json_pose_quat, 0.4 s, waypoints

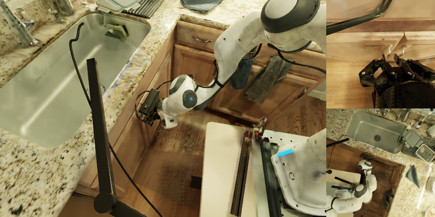R 597 -181 -277, 57 -12 -81, -22 -98 0, 39. Camera 434 240 520, 10 -52 -85, -98 -19 0
{"arm": {"position": [0.597, -0.181, -0.277], "rotation": [0.032, 0.946, -0.105, 0.304], "gripper": 0.039}}

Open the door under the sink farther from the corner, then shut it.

{"arm": {"position": [0.609, -0.186, -0.298], "rotation": [0.028, 0.952, -0.095, 0.290], "gripper": 0.038}}
